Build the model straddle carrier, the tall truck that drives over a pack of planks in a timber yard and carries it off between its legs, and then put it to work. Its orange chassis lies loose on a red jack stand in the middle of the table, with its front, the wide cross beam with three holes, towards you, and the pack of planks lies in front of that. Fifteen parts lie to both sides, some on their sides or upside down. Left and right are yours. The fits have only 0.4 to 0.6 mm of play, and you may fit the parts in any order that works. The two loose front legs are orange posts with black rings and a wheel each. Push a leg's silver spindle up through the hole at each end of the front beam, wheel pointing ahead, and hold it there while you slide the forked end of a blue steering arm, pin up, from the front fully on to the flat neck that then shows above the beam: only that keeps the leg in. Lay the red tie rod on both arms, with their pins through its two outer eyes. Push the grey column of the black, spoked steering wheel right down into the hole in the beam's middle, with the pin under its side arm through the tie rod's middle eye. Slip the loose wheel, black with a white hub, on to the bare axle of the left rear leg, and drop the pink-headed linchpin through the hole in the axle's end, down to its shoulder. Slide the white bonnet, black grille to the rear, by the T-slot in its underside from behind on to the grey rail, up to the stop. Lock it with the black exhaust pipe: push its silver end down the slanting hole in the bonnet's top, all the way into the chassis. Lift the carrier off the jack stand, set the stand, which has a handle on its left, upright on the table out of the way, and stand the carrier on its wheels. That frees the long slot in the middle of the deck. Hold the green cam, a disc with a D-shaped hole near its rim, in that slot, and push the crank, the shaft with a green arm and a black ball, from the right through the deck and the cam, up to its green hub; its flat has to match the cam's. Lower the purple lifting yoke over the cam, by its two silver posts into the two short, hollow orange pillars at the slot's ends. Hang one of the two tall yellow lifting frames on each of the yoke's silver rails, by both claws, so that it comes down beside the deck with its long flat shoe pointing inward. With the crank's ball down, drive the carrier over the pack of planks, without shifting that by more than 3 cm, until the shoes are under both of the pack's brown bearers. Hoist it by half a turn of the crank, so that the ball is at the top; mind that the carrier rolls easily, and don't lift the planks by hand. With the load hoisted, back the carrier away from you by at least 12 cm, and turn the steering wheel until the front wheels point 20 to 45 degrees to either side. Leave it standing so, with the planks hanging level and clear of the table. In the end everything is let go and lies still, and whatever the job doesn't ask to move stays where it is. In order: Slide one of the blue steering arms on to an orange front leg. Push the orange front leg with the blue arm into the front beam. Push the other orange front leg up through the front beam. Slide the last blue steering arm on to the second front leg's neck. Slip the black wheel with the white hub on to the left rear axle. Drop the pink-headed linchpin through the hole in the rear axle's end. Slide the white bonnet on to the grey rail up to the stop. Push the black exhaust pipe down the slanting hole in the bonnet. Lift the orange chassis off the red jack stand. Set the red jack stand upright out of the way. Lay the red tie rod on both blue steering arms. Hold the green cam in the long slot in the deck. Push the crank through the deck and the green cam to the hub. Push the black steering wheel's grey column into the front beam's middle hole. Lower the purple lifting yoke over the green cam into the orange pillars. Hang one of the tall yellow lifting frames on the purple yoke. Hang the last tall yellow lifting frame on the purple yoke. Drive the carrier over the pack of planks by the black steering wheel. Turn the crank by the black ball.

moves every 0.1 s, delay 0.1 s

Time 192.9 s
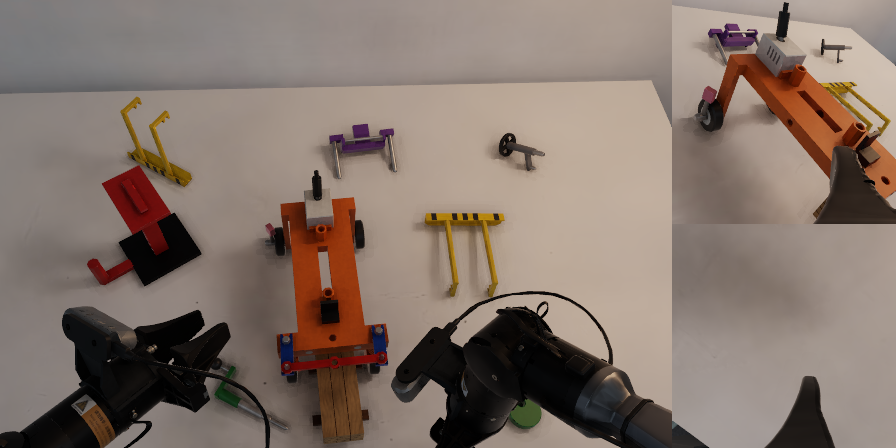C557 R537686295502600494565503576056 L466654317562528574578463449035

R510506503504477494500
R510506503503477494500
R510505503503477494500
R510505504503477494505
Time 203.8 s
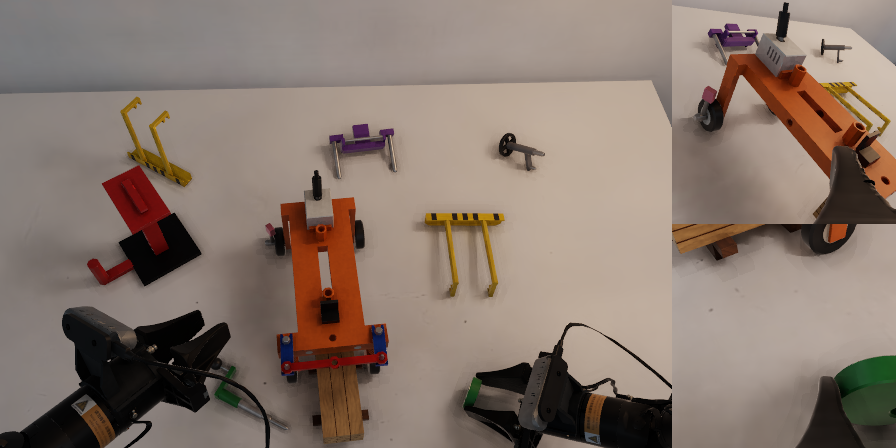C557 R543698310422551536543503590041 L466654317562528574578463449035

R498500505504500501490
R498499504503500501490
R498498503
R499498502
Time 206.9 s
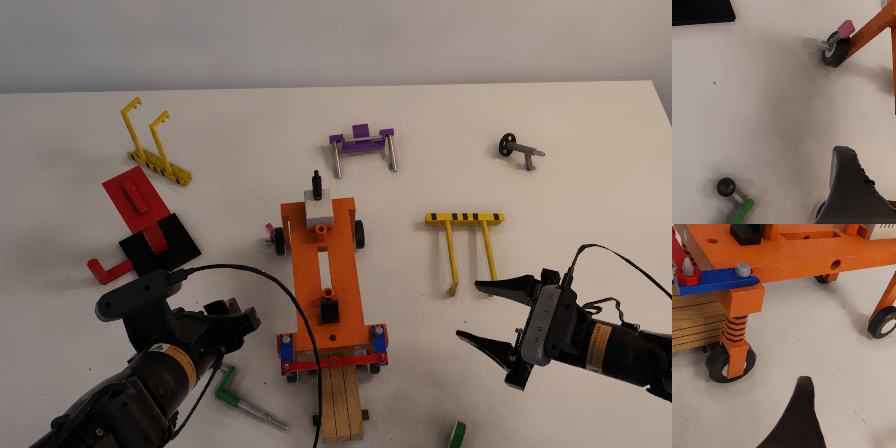C557 R538672330418535546541479589059 L465662324514570570589460521035

R494492508 L497512494484489499500
R499498504 L497516493481488498500
R501499503 L497518492480487498500
R501499503 L497520491480488497500
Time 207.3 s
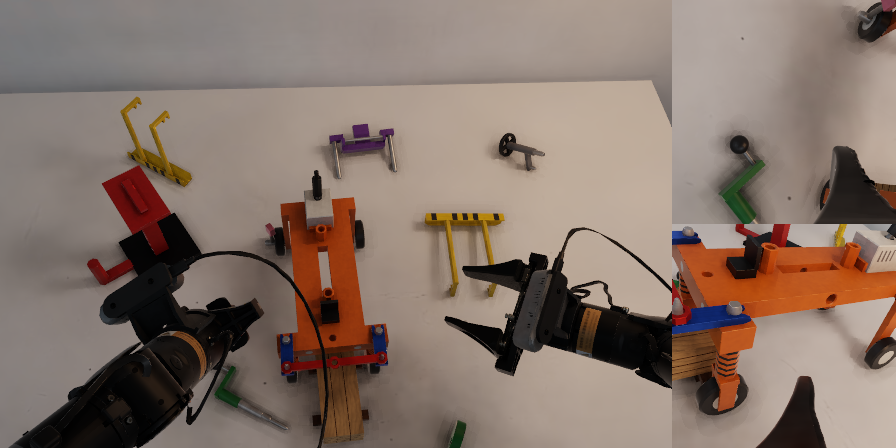C557 R535669332416532544539478589059 L465665322509581558584463539035

R501499503 L497521490480488497500
R501500503 L498521489480489496500
R501500502 L499522489479489496500
L501522488479489496500
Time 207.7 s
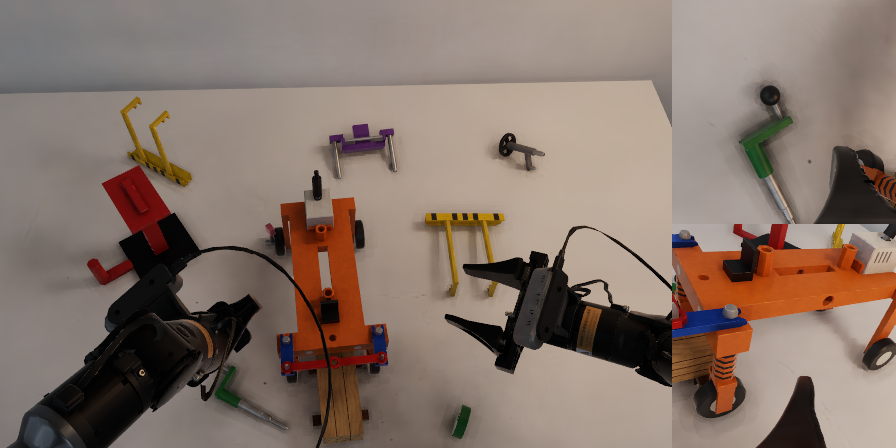C557 R535669333416532545540479589059 L465672319507591540576469558035

L502522487479489495500
L502522487479489495500
L502522487479490494500
L503521487479490494500
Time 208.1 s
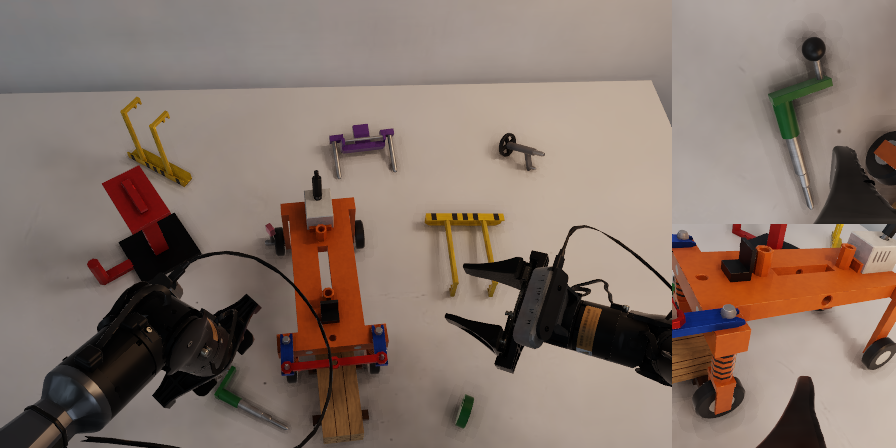C557 R536669333417532545540479589059 L466679316510597520565478573035

L504520487480490494500
L503513490486494496500
L503511491487494496500
L503510492488495496500
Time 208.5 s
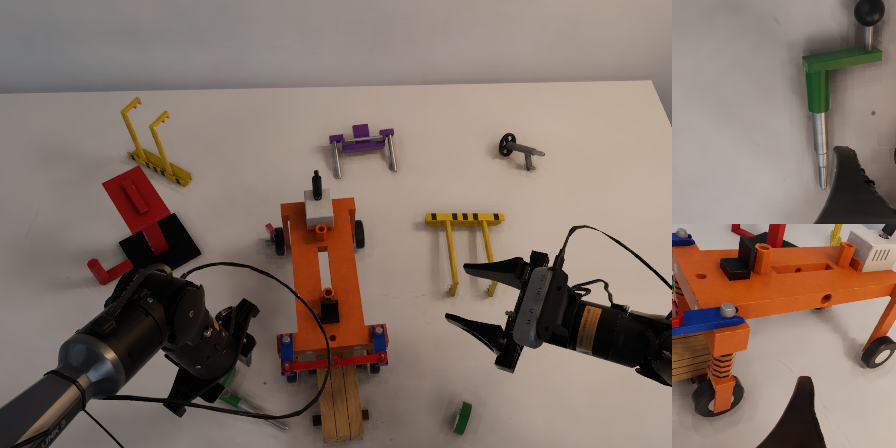C557 R536669333417532545540479589059 L467685313515599504555488583035

L502511491488494496500
L501508492490497498500
L501506493491497498500
L501507493491497498500
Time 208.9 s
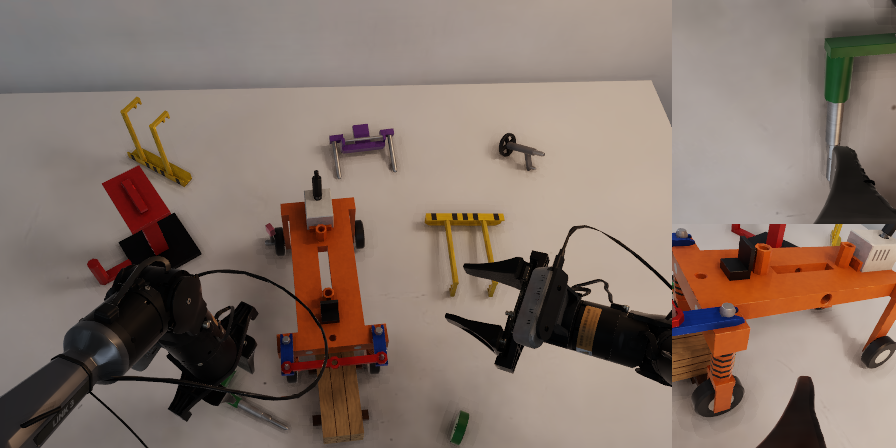C557 R536669333417532545540479589059 L468688311520598495549495587035

L502507493490496497500
L502507493490496497500
L502506493491497497500
L501503495494499498500
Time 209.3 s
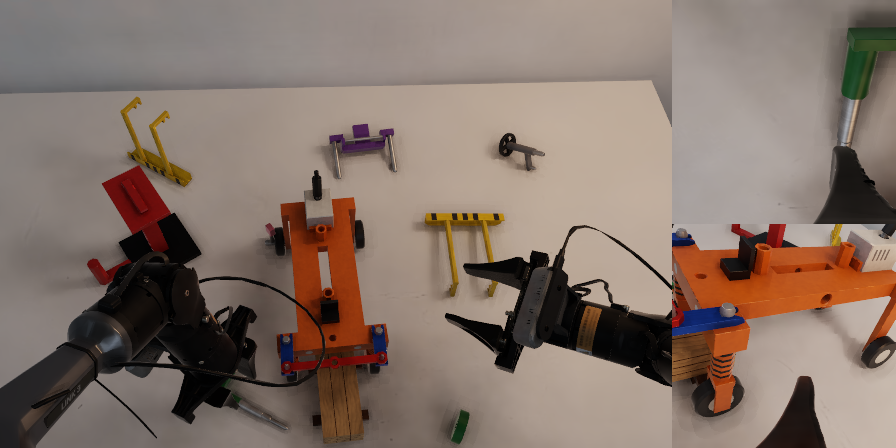C557 R536669333417532545540479589059 L469691310524596488545501590035

L501501496496500499500
L500500497
L499500497
L499500497
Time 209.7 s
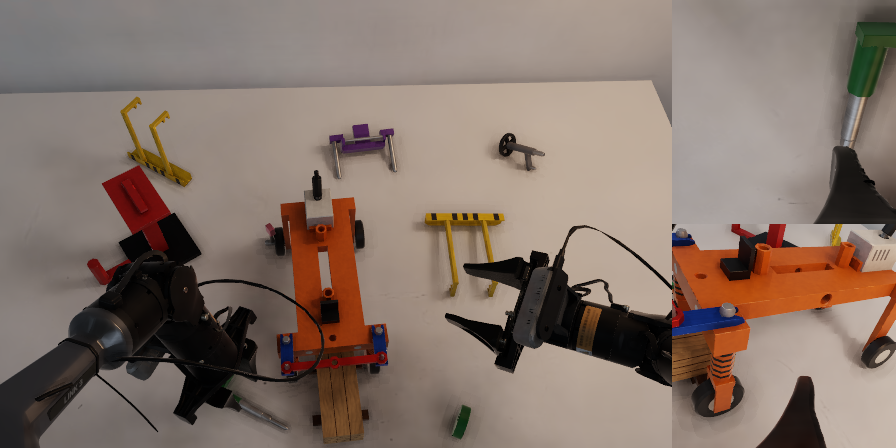C557 R536669333417532545540479589059 L469692310525596486543502590035

L499500497
L500500497
hold
hold
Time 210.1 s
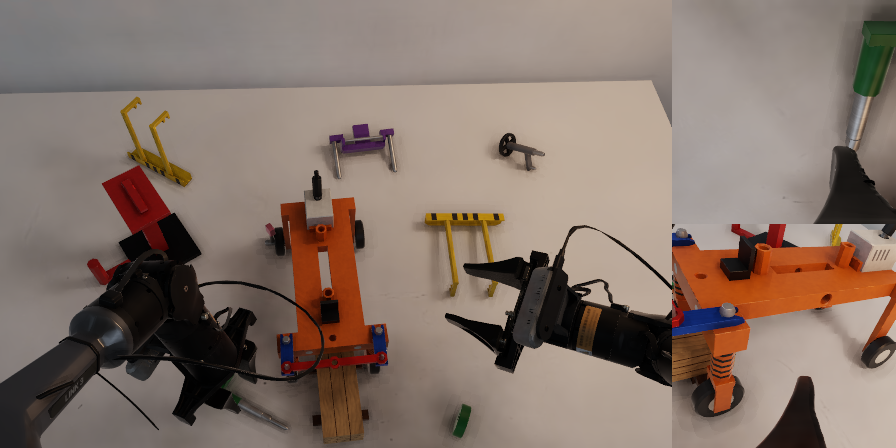C557 R536669333417532545540479589059 L469692309525595484544504590035

hold
hold
L502509499
L504518498
L504517498
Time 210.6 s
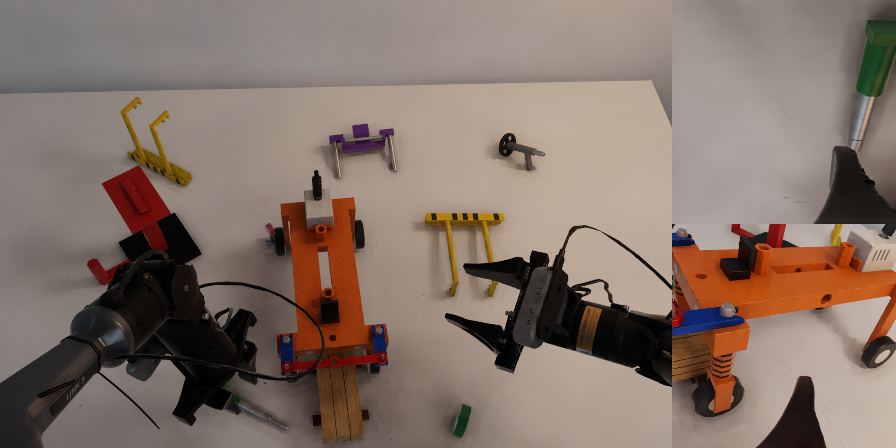C557 R536669333417532545540479589059 L469692309525595483544505590035

L505518499
L505517499
L505517498
L504513499
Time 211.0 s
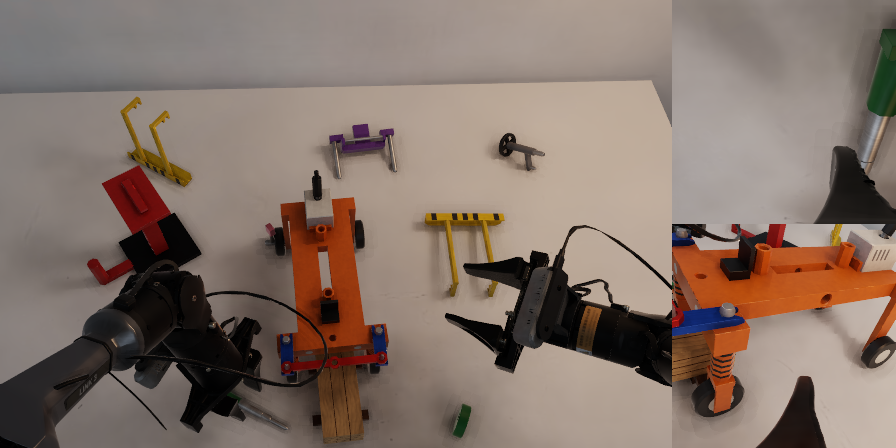C557 R536669333417532545540479589059 L470698308525595482544505590035

L503511499
L503510499
L503511498
L503511498
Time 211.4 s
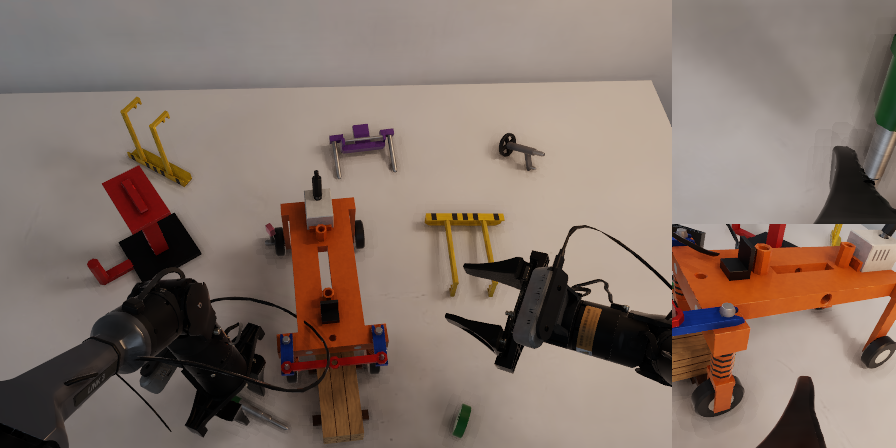C557 R536669333417532545540479589059 L471701308525595483544505590035

L503511499
L503510499
L502507499502500500490
L502505499502500500490
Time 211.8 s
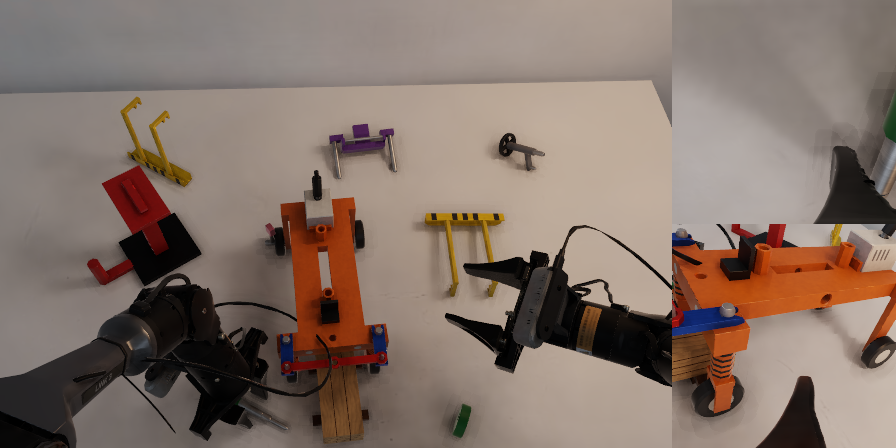C557 R536669333417532545540479589059 L471703308525595483544505590033

L501504498501501501494
L500504497
L500504496
L500504496
L500504497500501501493
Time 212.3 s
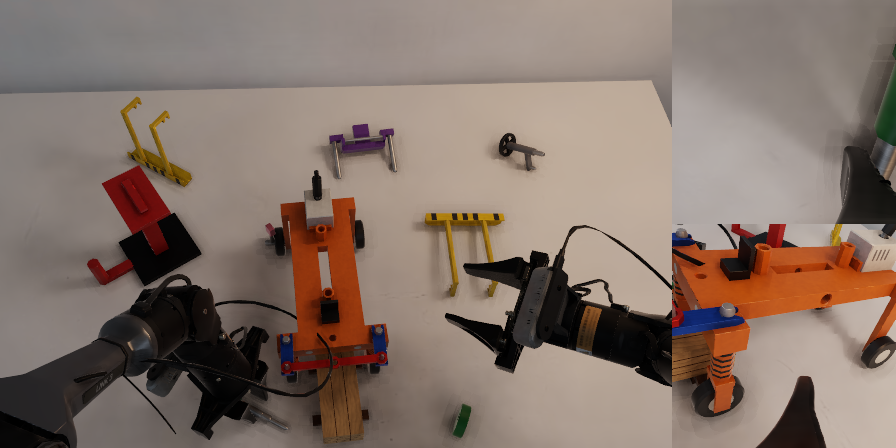C557 R536669333417532545540479589059 L472703308526595484544503590025

L499503497500500501493
L498503497
L498503495
L498503495
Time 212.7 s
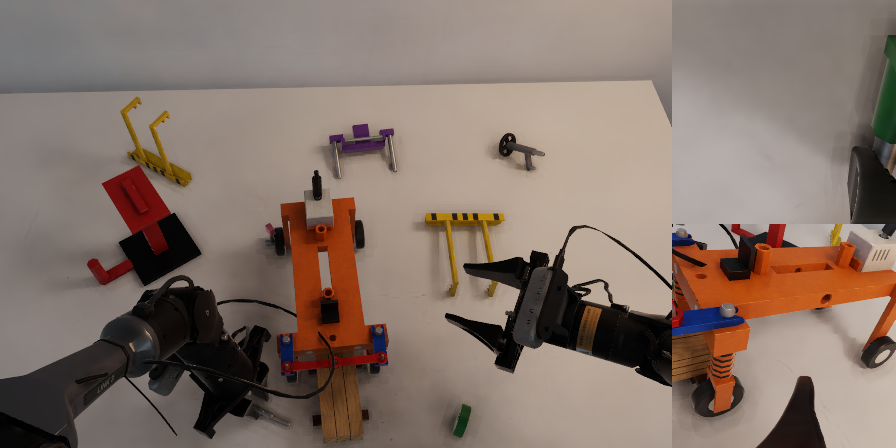C557 R536669333417532545540479589059 L472703309526596486544502590019

L498503495
L498503495498500501481
L498503495498500501481
L497503495498500501492
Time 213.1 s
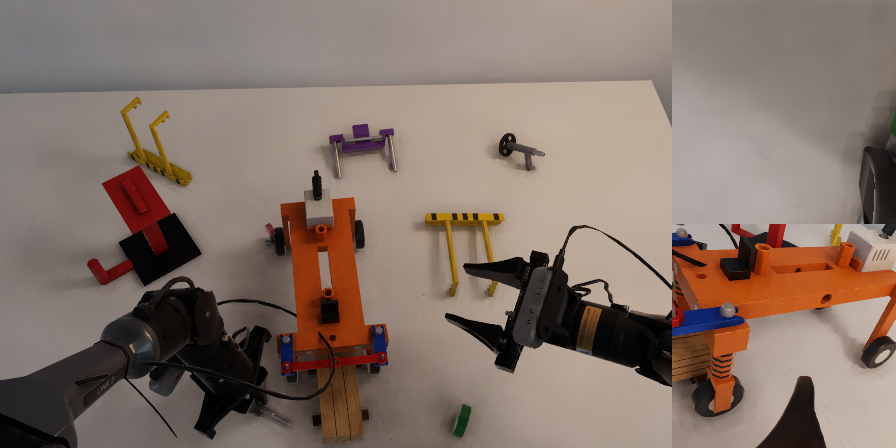C557 R536669333417532545540479589059 L473703309526596486544501590009

L497502495498500501492
L497503495498500501492
L497503495
L497502495
L497502496
L497502496
L497502495
L497503495
L497503495
L497502496
L498502497
L498502497
L498502496
L498502497
L498501497
L498501497
L499501497
L499501497
L499501497
L499501497
L499501497
L499501498
L499501497
R490497502500502503500 L499491498
R480493504500505505500 L499481498
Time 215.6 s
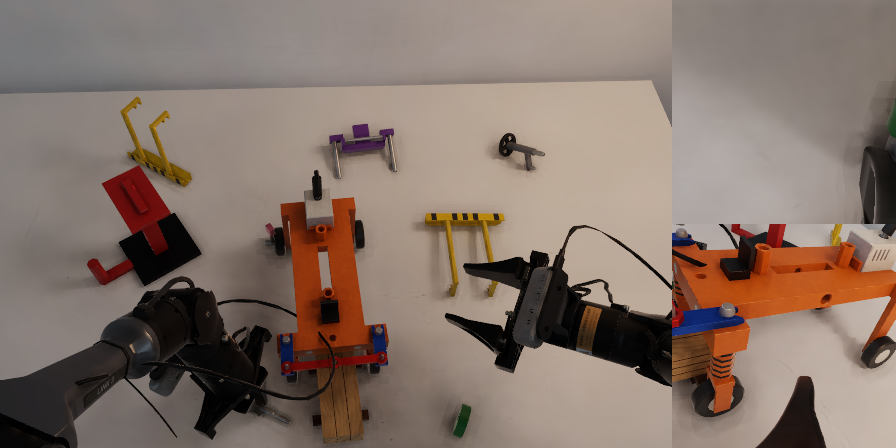C557 R535669333417532545540479589059 L473703309526596486544501590009

R469491507499510507500 L495474498503502499492
R464490507498515507500 L493467504509505497492
R470493507498519502492 L490460509517509495492
R478495506497522498492 L487457509520512495492
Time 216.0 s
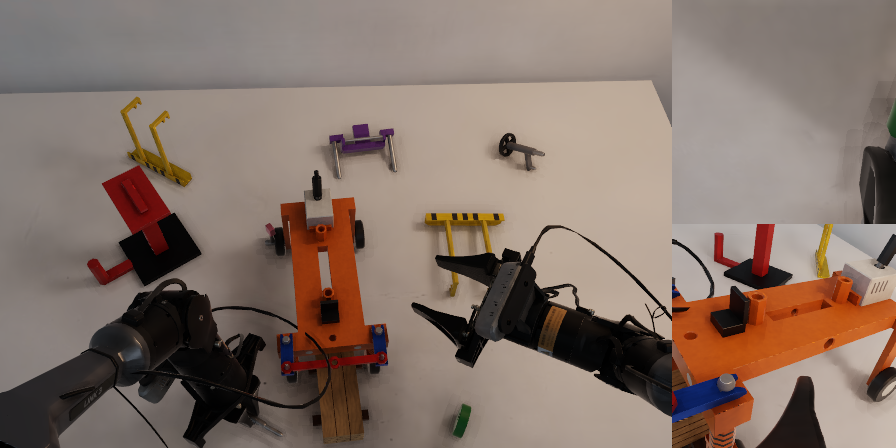C557 R524666335420527553551483585058 L470699304524596484547503588009

R491498503495522494491 L484458505521515496492
R500500500493522491494 L484461503520518497492
R507500495490519489492 L486466501519520498492
R511500491487517489495 L488469500519521499492
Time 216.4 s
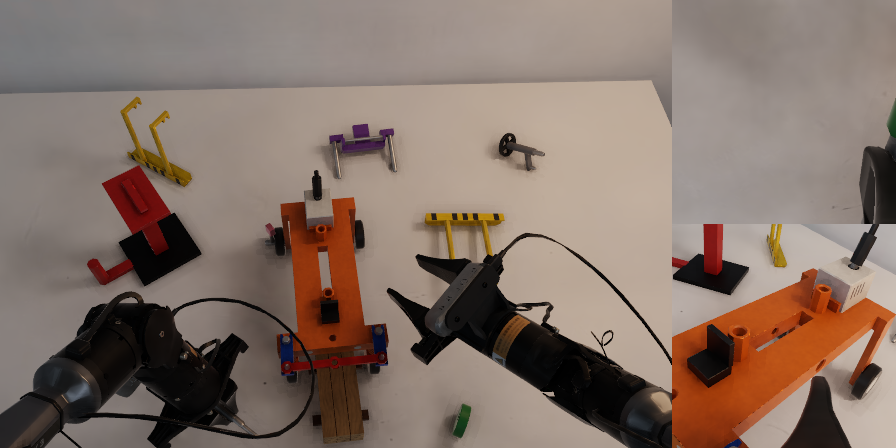C557 R520664336437535569568483571046 L465690303525597495561488579009

R510495486484514491493 L490472501519521499492
R508490482482512493495 L492474502518521500492
R502488477480507496493 L495476504518521500492
R498487474478505500495 L497477506517522501492
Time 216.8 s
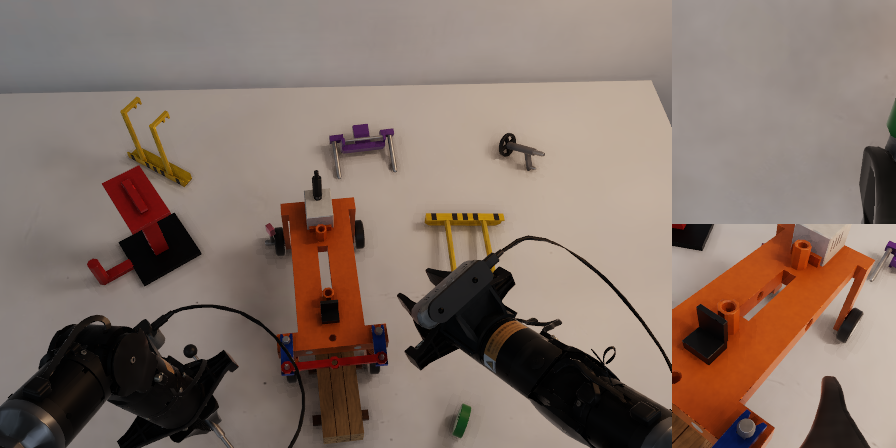C557 R523663332453553570578487562038 L461685299524597503577479560009

R490488471477500504494 L500478507517522501492
R484488470477497506500 L503478508517522500492
R479487471479494507500 L506478509517523500492
R476487472480493507500 L507477510517523500492
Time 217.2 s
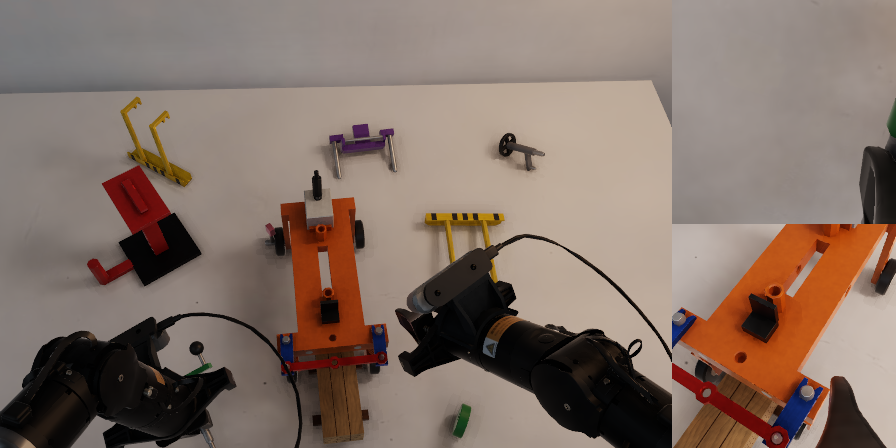C557 R520659323452568556580507560031 L460682298523597508589476538009

R473487474481491508500 L509476511517523499492
R471489476481491509500 L511475513517523499492
R470493479481490510500 L513474514518523499492
R469494481481490510500 L515473516518523498492
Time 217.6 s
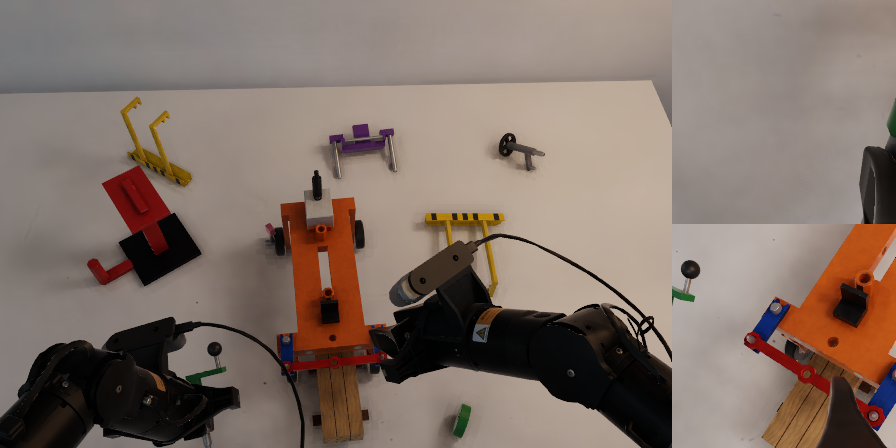C557 R511654314441572536573529562031 L461680297523597511596475512009

R469494485481491510500 L517471517519523497492
R470495488482491511500 L519470518519523497492
R480497493488494507500 L516473517516515496492
R482498496489494507500 L517473517515514495492
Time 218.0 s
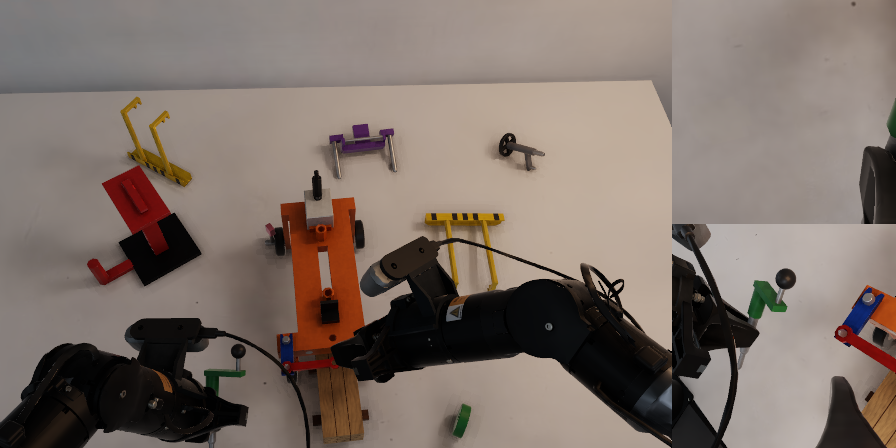C557 R500652309430570515563550560031 L464677298525596513596477485009

R483499499490495507500 L517473516514513495492
R483499499490495507500 L518472516515514495492
R488500500493496505500 L515474515513509495492
R490500501494497504500 L514475514512508494492
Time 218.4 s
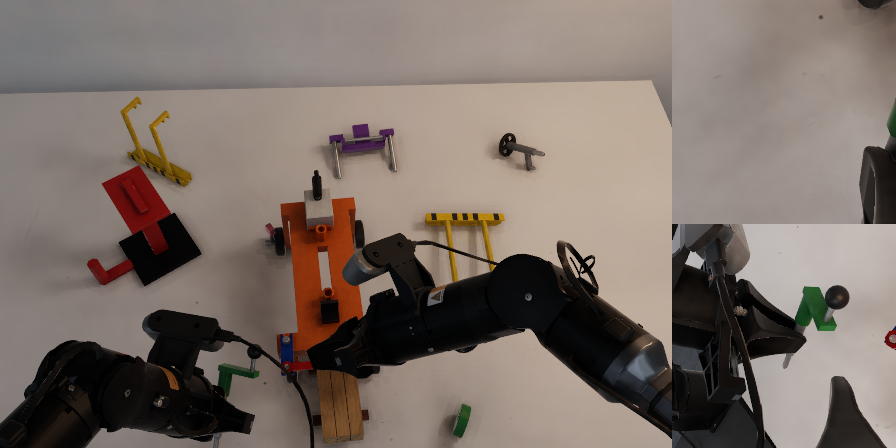C557 R495651308424565503556562555031 L466675299527595515593478470009

R492501502495497504500 L514476514511507494492
R492501502495497504500 L515475514511507494492
R492501502495497504500 L515475514511507494492
R492501503496497504500 L515476514511507494492
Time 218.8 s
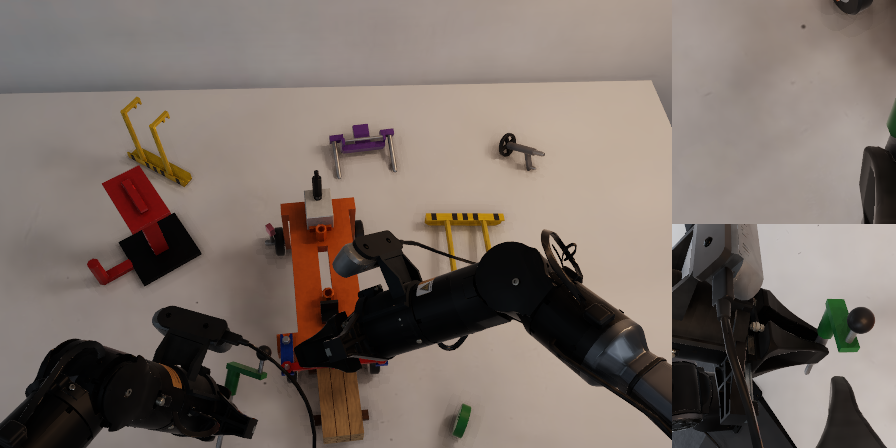C557 R491651308421562498552568552031 L468674299529594516590479462009

R492501503496497504500 L514476513511507494492
R494501502497498503500 L513477513510505494492
R497500502498498502500 L512478513509503495492
L511479513509501495492
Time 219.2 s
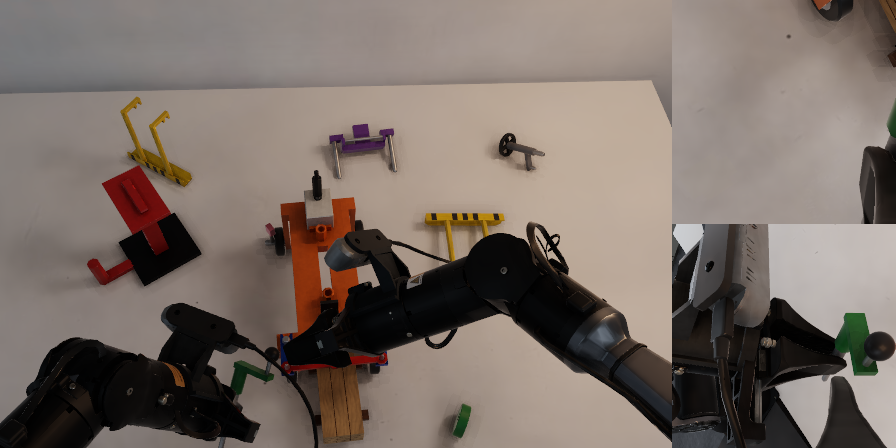C557 R489651308419558494548572549031 L469673299531594516587479455009

L510480513508500495492
R501501501 L508481513508500495492
R501502501 L507481514508500495492
R501501501 L506484511507500495492
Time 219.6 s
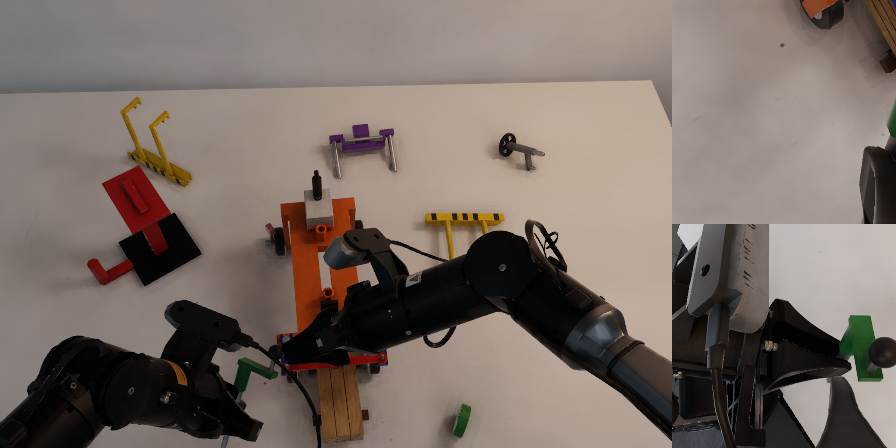C557 R488651308419558493547573549031 L471672300532593517586479453009

L504488507505499496492
L502493503502499498492
L501497501
hold
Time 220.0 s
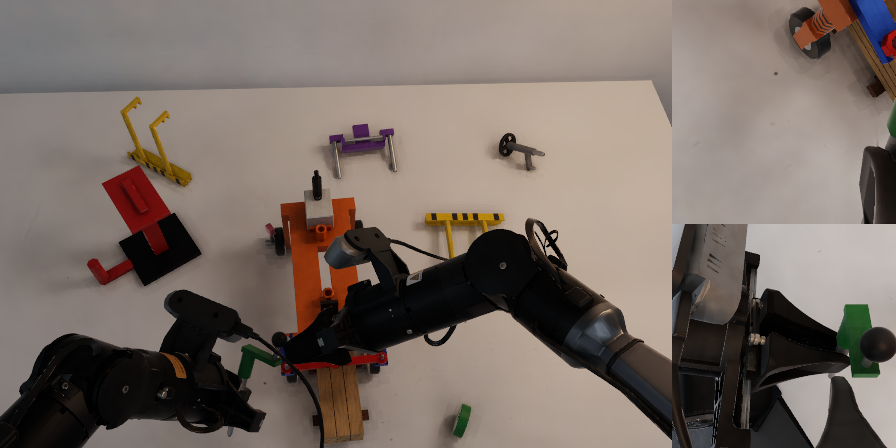C557 R489651308419558492547573550031 L472668302535591522585479452009

hold
hold
R494505500
R489510499
R485512499500500501500
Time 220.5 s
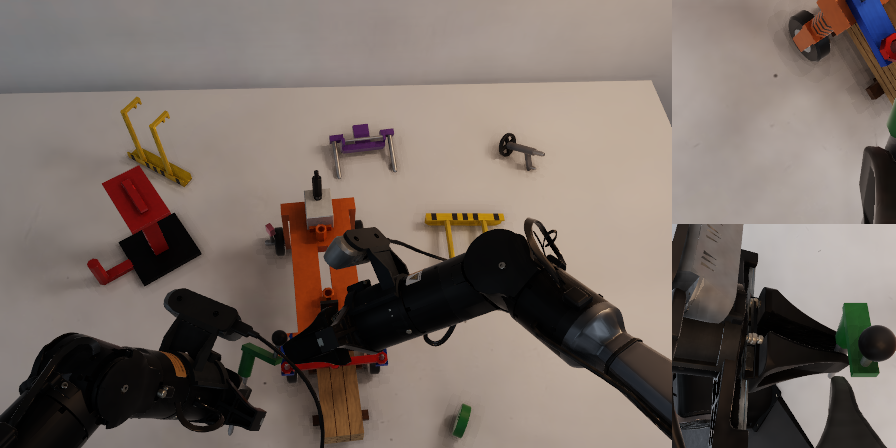C557 R488652308419558492547573550031 L472668302535591522585479453009

R489508499
R490507499
R491507499
R491508498
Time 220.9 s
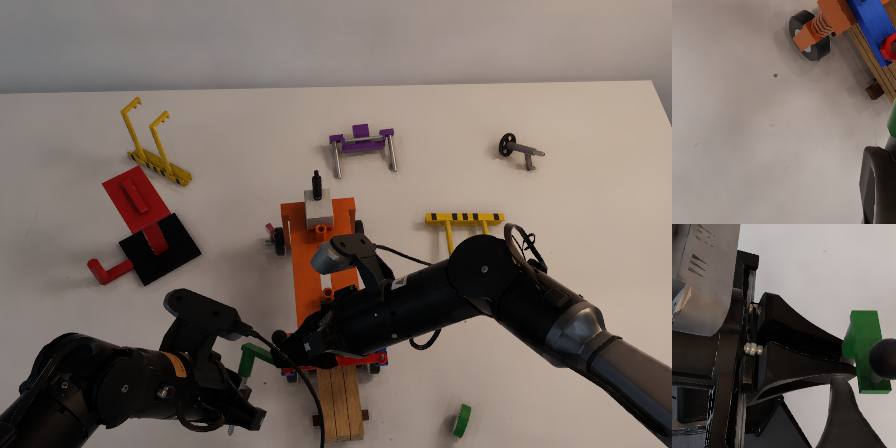C557 R485654308418557491546574550031 L472668302535591522586479453009

R491508498
R493507499
R492507499
R492507499
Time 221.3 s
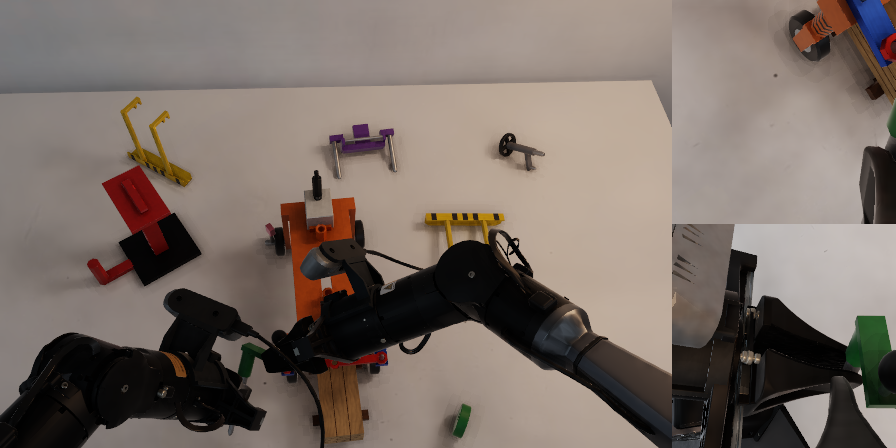C557 R482656308418557491546574550031 L472668302535591522586479453009

R494506499
R496503499
R498502500
R498501499
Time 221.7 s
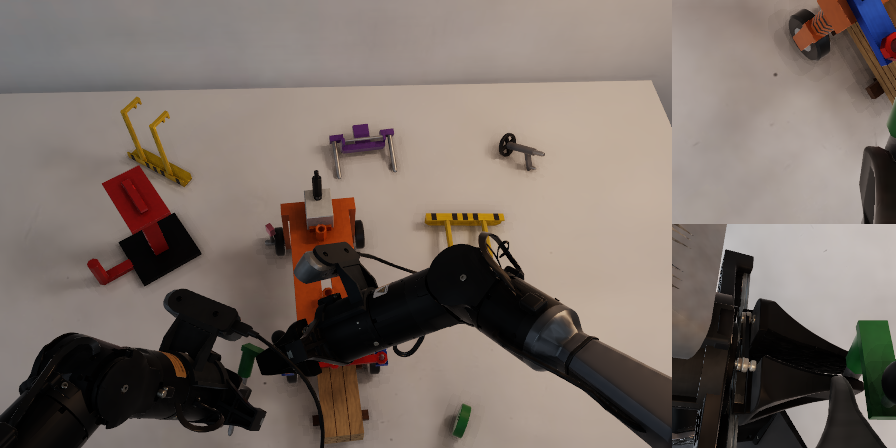C557 R481657308418557491546574549031 L472668302535591522586479453009

R498501499
R498501499
R499501500501500500491
R500501500500500500491
R500501500500500500495
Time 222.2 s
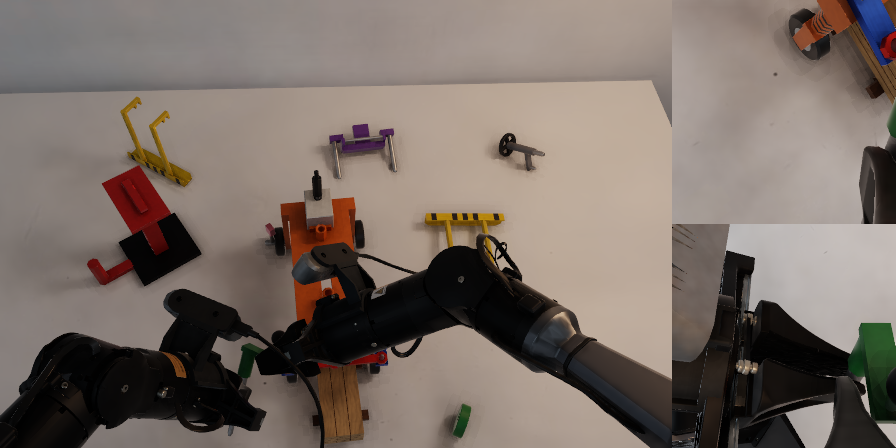C557 R481657308418557491546573550025 L472668302535591522586479453009

hold
hold
hold
R500501499500500500478
R500501499500500500478
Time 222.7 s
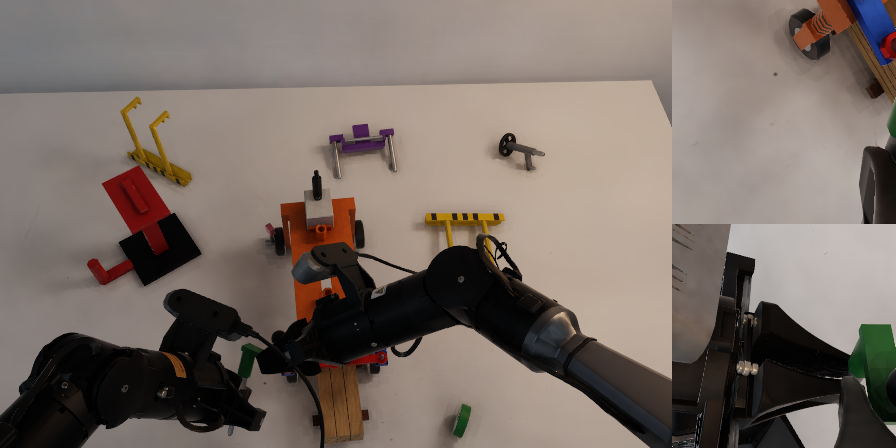C557 R481657308418557492546573550018 L472668302535591522586479453009

R500501499500500500488
R500501499500500500488
R500500499500500500488
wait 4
L500500500500500500516
L500500500500500500516
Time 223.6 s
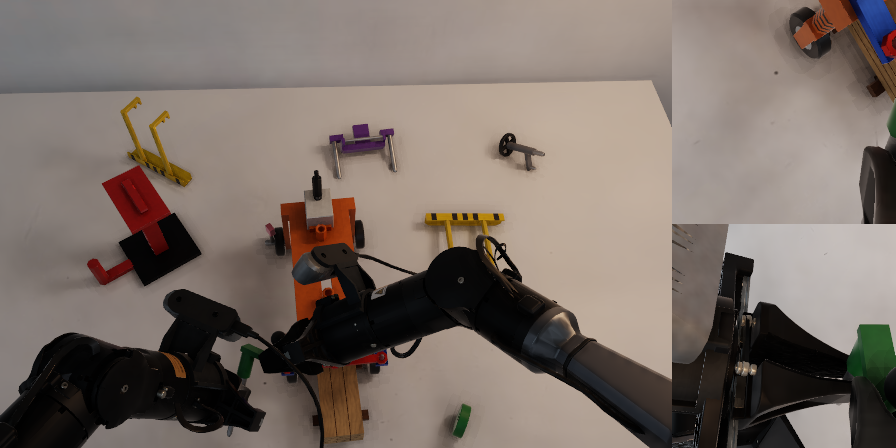C557 R480658308418557492546574550013 L472668302535591522586479453010

L497491498500500500512
R500499501 L494484496
R502496504498503501490 L491478493
R503494506496505502490 L489476492
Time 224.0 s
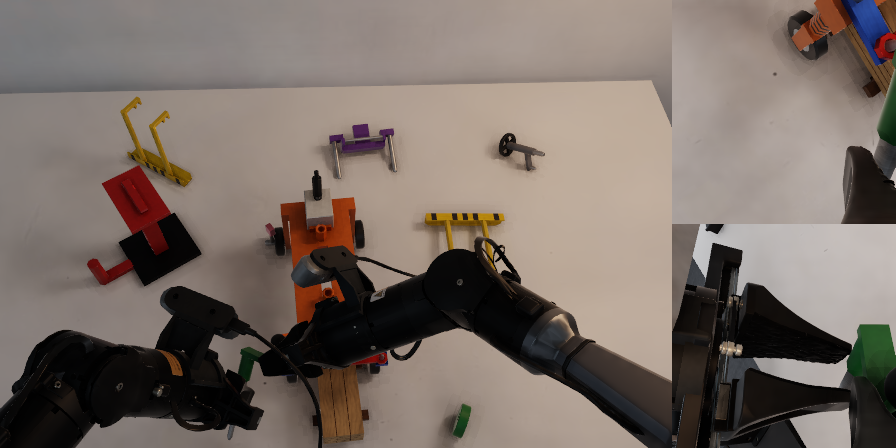C557 R480658307418557491546574549013 L471665302535591522585479453023

R507492510492510503490 L492483494
R511489514488514504490 L495492495
R516488519486517504490 L497498497
R518487521485519505490 L498499498
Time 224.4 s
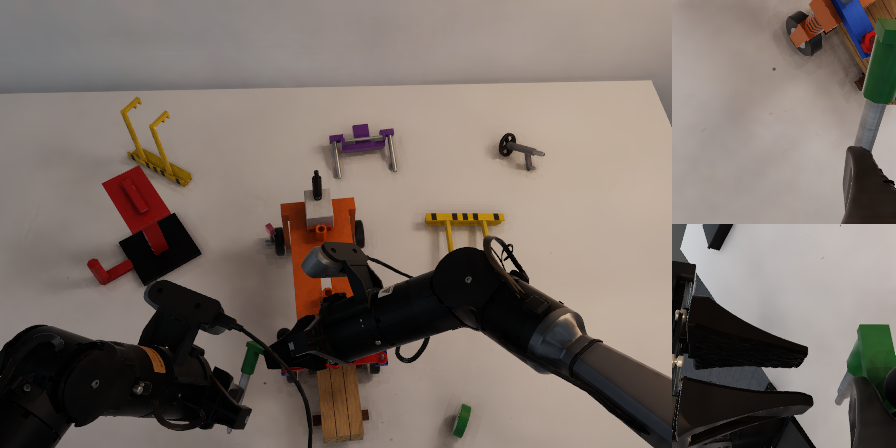C557 R482657309417555494549578539014 L470660301535591522586478453023

R521489522484520505490 L498499498
R523490523484520505490 L498499498
R527491524484520504490 L503498499501501498500
R529493524485521504490 L509496500502501495500
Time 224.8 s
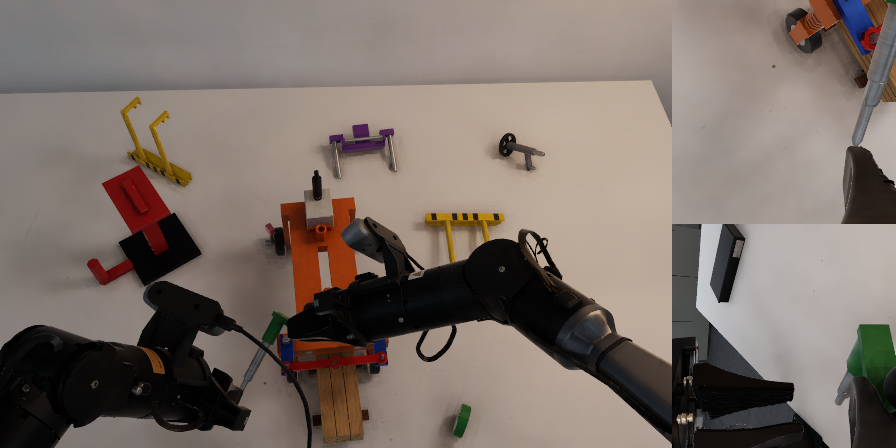C557 R489655316415552504552584515014 L470660300535591522585478453023

R531494524485521504490 L520493502504502490500
R532495525486521504490 L529491504506503485500
R534496527486521503490 L538490507508503482500
R536497527487521503490 L545488507510504480500
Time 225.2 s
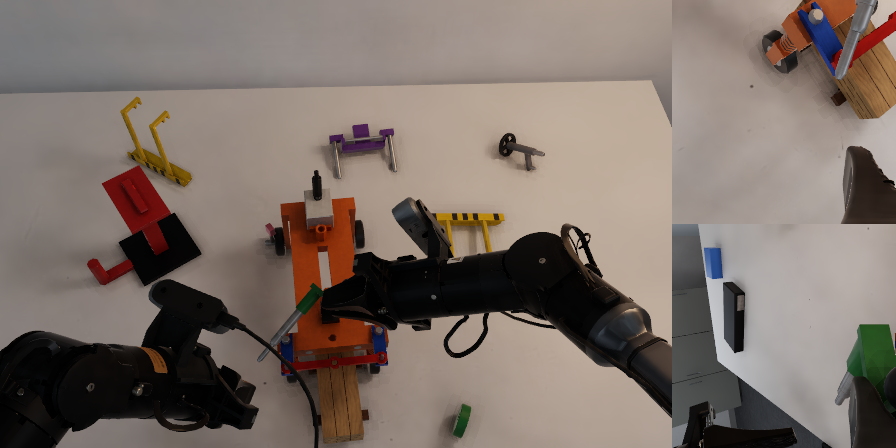C557 R498654324415551515550586490014 L475658301544586525582472451023

R526496519491515503490 L534491506508502485500
R525498517492514502490 L535493507508502486500
R527498518491515502490 L538496509509502485500
R525498517492514502490 L535498508508502487500
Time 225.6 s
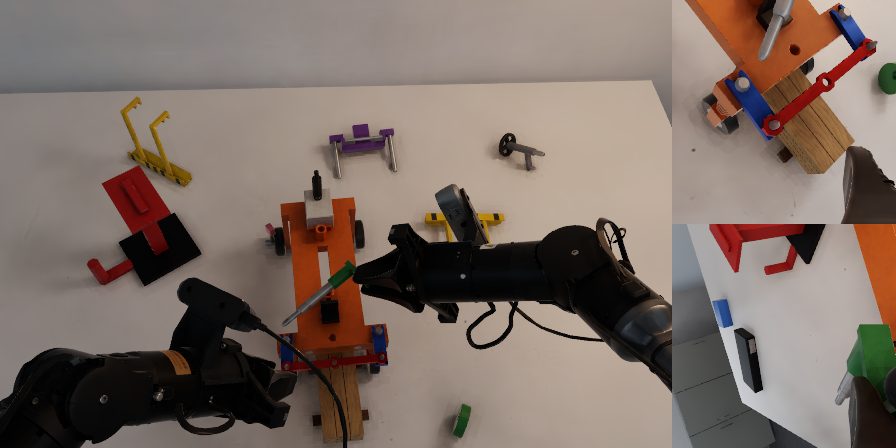C557 R507654331418552524545585472014 L486655303559575531575464445023

R526499517492514502490 L537504510509501490505
R527501517492513502490 L540509511510500492505
R528501517492514501490 L542512512511500493500
R528503517491514501490 L542516512513499495500
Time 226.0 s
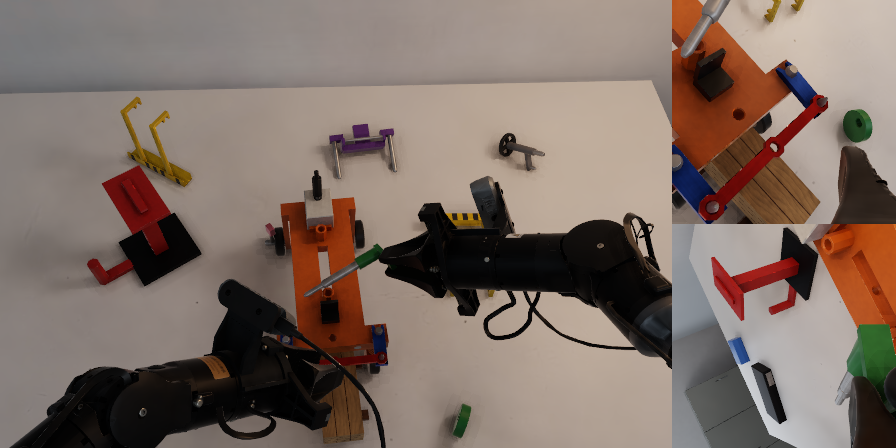C557 R514655337421553531538582458014 L499654305568563537569462438028

R528504517490514502490 L541518510514498498500
R527505517491514502490 L539520509514498500500
R526508516490513502490 L539520507513496501506
R524511516489513502490 L539521505514495502506
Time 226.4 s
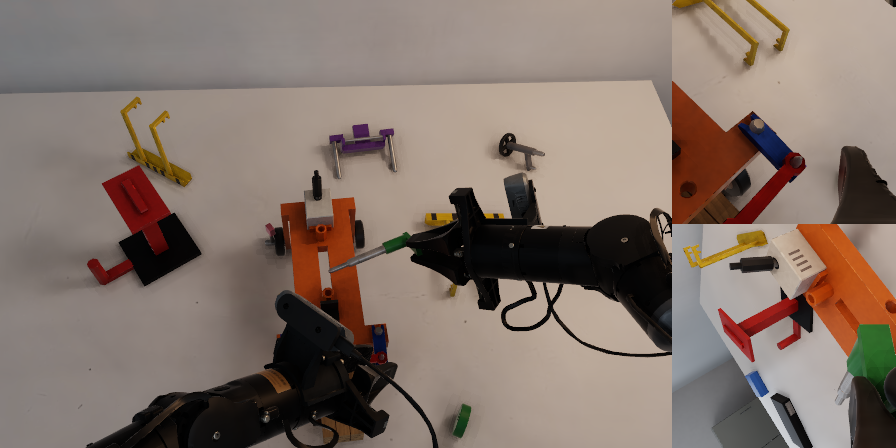C557 R522656341425554538529578445014 L512659308570555545567470433029

R523513515489513502490 L538520504514494502500
R520514514489512502490 L536521502513491503500
R518516512489511501490 L535522500512489503500
R516517510489510501490 L534523498512489503500
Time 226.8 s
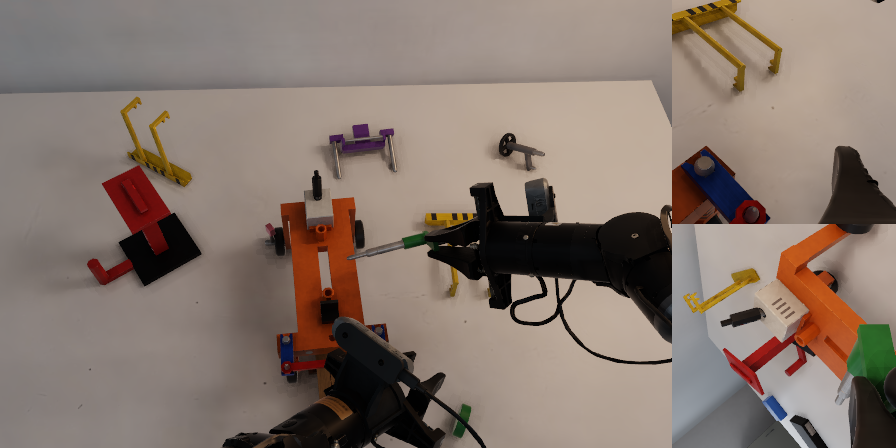C557 R528660345429558540520571433014 L525666308566550556571481433033

R513518508489508501490 L527529495509487504500
R511518506490507501490 L522534493507485505500
R509517505491506501490 L517535491506485505500
R507512504493505501490 L509527494504488504500
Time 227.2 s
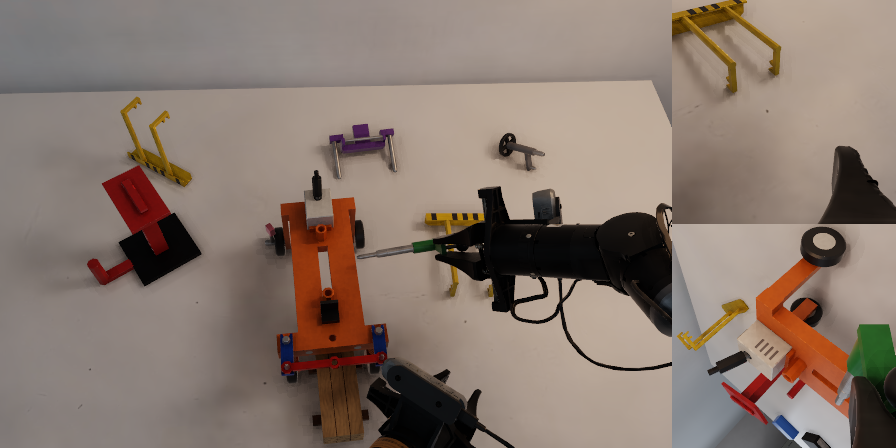C557 R531666347431562539514563424014 L535675306556547568580489441033

R506511502494504501490 L503524495503490504500
R505511501494503500490 L499522495502492504500
R504512501494503500490 L498522495502493505500
R504512500495503500490 L498520495501494505500
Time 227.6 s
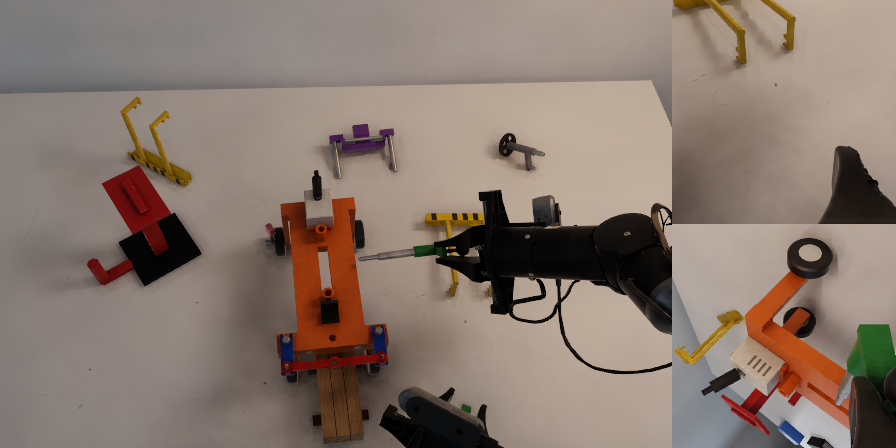C557 R532669347432563537511559420014 L537683304547547574586494450033

R504510500496502500490 L498517496501494504500
R503509500496502500490 L498514496501495503500
R503508500496502500490 L497513497502496503500
R503507500496502500490 L497512497502496503500
